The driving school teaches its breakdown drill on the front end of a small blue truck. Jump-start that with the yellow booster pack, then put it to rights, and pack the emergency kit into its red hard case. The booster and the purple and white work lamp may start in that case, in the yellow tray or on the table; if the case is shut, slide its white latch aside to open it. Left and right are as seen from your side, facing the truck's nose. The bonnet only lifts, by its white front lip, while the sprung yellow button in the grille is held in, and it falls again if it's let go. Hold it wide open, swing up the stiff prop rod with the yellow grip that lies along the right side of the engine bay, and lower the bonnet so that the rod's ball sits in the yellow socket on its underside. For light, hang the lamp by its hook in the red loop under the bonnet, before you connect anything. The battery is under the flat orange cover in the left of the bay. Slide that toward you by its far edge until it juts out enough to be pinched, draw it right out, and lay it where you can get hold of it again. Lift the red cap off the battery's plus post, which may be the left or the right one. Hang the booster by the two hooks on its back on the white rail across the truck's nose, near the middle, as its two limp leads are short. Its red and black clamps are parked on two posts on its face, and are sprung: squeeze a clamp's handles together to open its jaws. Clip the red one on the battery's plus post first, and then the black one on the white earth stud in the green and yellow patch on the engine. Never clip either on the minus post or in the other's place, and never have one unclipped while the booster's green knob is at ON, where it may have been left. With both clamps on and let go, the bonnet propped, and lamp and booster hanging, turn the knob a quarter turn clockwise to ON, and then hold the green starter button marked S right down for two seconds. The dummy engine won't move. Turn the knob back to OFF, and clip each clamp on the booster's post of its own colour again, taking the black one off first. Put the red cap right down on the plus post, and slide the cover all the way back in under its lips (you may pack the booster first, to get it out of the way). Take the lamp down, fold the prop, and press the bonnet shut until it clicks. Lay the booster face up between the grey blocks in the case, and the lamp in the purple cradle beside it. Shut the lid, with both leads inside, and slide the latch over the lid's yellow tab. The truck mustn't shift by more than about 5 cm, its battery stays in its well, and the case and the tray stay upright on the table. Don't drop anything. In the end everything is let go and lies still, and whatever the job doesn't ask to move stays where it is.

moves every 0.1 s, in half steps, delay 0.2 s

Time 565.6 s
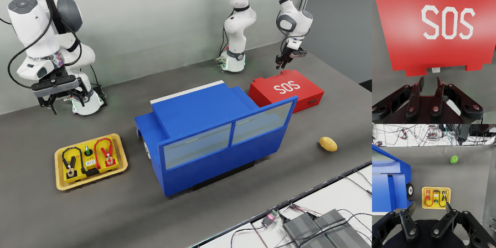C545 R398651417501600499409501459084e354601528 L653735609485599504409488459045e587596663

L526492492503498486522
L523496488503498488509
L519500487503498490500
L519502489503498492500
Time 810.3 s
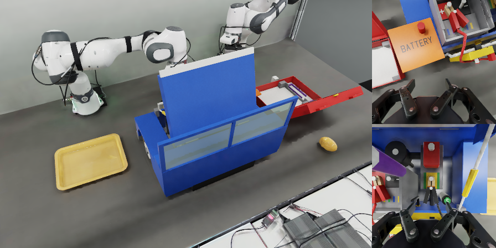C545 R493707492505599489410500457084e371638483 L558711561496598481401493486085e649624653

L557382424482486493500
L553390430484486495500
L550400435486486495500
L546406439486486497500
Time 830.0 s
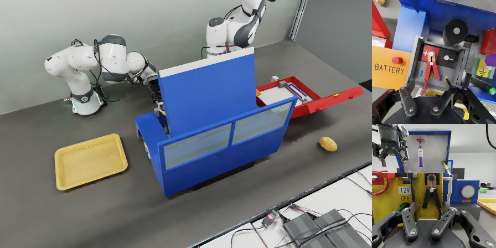C545 R474739525541501409409498459079e416658512 L537707512508599491422500437085e600609613

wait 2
L500516496
L502532494
L502534494
L498538494
L496540494
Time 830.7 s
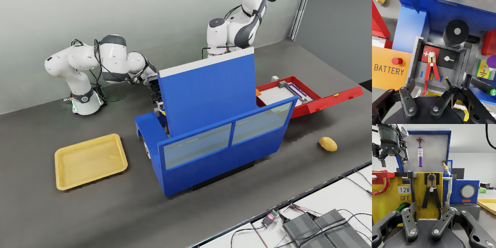C545 R474739525540501409409498460079e417658513 L538709512507599491423500437085e600610613

L492532495
L493532492
L493532492
L495532490
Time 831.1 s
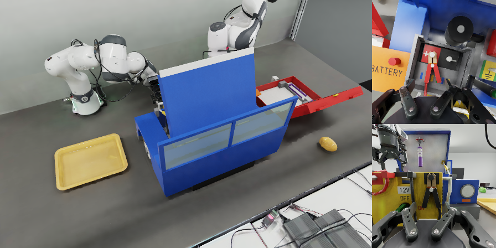C545 R474739525540501408408499460079e417658513 L538712512507599492423500436085e600610611

L495532490
L495534490
L493534490
L493530492
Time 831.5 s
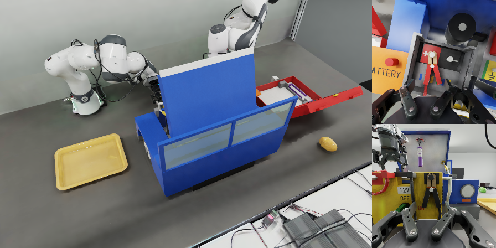C545 R474739525540501408408499460079e417658513 L539715512507599492423500437085e601611610

L491524493
L491518493
L493514492
L493514492
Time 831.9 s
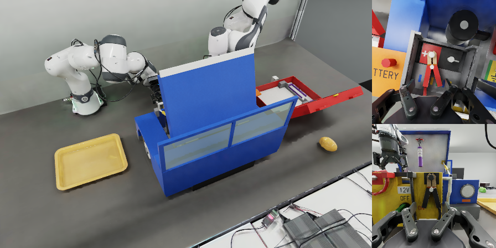C545 R474739525540501408408499460079e417658513 L539717512506600492422500437085e601612609

L493514492
L494512494
L494510496
L498504496
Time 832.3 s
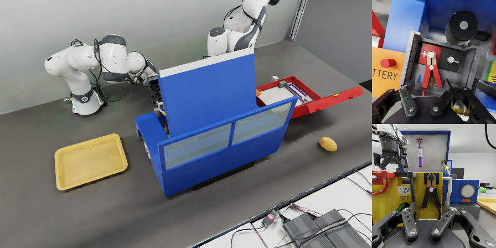C545 R474739525540501408408499460079e417658513 L538718511508599491422500437085e601612609

hold
L502496496
L502494496
L502494496
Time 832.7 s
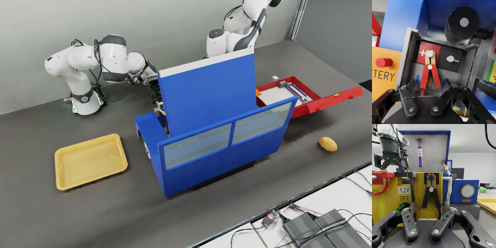C545 R474739525540501408408499460079e417658513 L537720511507599491422500437085e602614607

L502494498
L502496500
hold
hold
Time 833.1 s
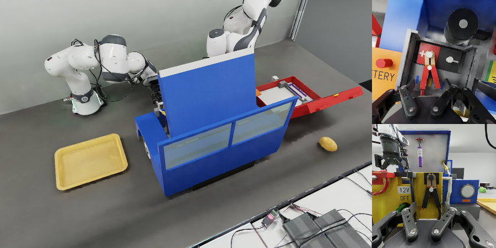C545 R474739525540501408408499460079e417658513 L538719511507599491422500437085e602614607

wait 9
L502498502500500500460
L502498500500500500460
L502498500500500500460
L502498500500500500460
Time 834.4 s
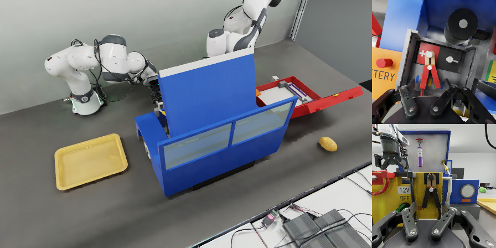C545 R474739525540501408408499460079e417658513 L537719511507599491422500437077e602614607

L502498500500500500460
L504500500500500500460
L504500502500500500465
L502502502500500500470
